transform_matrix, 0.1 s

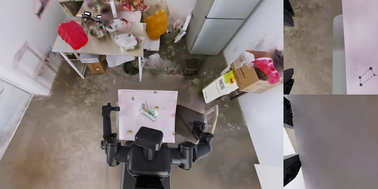R 295 -693 406, 8 -58 -81, 92 -27 28, 51. L 453 465 528, 24 20 -95, -96 -6 -26, 82. Camera 30 36 1889, 43 3 -90, 4 -100 -1
right matrix: 0.379 0.922 0.080 0.295 0.773 -0.268 -0.575 -0.693 -0.509 0.280 -0.814 0.406; gripper: 0.051
left matrix: 0.106 -0.964 0.243 0.453 -0.979 -0.058 0.196 0.465 -0.174 -0.258 -0.950 0.528; gripper: 0.082

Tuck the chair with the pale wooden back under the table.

right matrix: 0.345 0.933 0.101 0.318 0.822 -0.248 -0.513 -0.644 -0.454 0.260 -0.852 0.392
left matrix: 0.106 -0.964 0.242 0.453 -0.979 -0.058 0.197 0.465 -0.176 -0.258 -0.950 0.528
